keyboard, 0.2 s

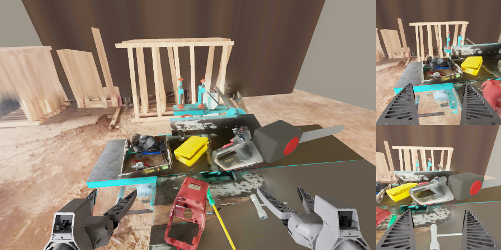R 286 446 300, 0 37 93, 100 0 0, 119. L -246 444 299, -2 36 93, 100 5 1, 119. Base. Head 0 33. Camera 623, -1 53 85, 100 2 0

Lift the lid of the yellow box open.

R> x1 L> x1 B 8 7 -0.5
